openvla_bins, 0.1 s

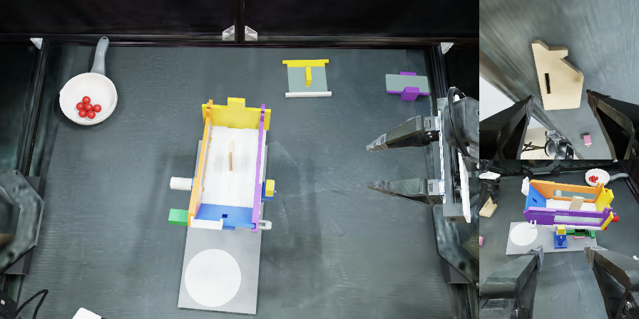R 179 9 594, -87 8 49, 11 -93 34, 45. L -223 350 761, 25 42 87, 37 -87 32, 58. Camera 868, -1 -35 -94

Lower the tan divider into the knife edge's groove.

128 128 128 128 128 128 196 128 128 129 128 128 128 253
